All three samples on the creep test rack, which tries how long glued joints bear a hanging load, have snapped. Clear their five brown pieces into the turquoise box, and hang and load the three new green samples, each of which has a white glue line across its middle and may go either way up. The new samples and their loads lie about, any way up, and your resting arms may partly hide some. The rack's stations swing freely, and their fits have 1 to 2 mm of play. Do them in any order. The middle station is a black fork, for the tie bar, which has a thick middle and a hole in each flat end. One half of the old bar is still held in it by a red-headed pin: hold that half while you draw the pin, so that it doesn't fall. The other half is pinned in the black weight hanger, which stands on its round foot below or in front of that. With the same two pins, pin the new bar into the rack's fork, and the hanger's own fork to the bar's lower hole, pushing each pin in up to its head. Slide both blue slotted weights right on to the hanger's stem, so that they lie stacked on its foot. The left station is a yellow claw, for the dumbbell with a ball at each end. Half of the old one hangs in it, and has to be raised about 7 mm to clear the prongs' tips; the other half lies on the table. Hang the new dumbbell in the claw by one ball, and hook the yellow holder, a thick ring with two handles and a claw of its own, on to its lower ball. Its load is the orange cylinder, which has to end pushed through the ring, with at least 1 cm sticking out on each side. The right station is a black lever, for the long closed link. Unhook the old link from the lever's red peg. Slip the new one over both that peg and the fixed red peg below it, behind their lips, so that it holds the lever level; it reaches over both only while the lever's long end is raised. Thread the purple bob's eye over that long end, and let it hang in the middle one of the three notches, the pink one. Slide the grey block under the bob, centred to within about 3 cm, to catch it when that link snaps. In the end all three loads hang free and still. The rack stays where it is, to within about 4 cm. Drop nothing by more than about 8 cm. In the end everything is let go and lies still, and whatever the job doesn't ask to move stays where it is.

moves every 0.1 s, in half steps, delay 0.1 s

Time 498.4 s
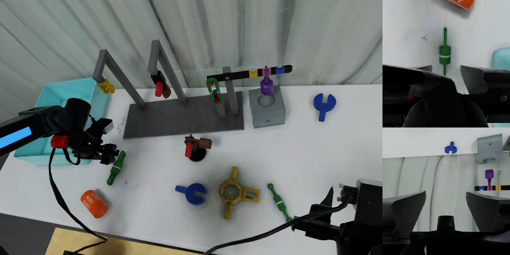C557 R537617279526549583405499530058 L390659327499600502405499530051

R498492500 L502506490494502501500
R498490500 L502506490494502501500
R498490500 L502506490494502499500
R498492500 L501504492
R498492500 L501502496
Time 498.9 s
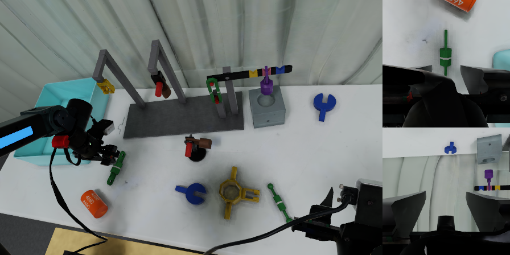C557 R537616279526549583405500530058 L390660326499600500405499531051

R500496500
hold
hold
hold
hold
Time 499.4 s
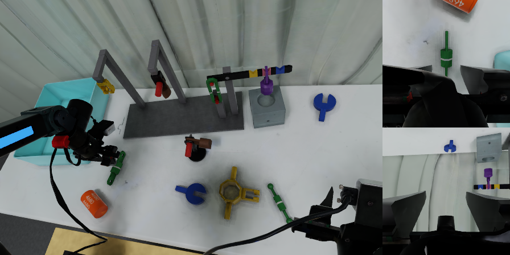C557 R537616279526548584404500529058 L390660326500600499405500531051

L500506500
L498512500
L498528500
L498538498
L500528500
L498522502
L498522502
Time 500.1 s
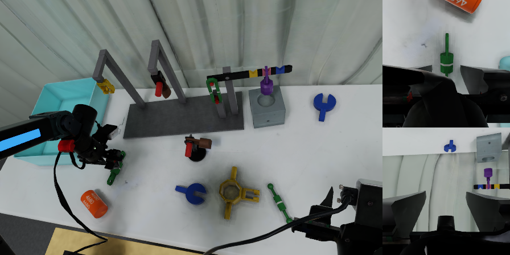C557 R537616279526548584404500529058 L390666325500600499405500531051

L498524500
L500520500
L500518500
L500518500
L500518500
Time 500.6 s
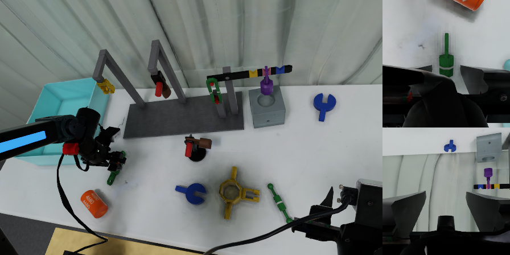C557 R537616279526548584404500529058 L390670325500600499405500531051

L500514500
L500510500
L500506500
hold
L500502498500498502460
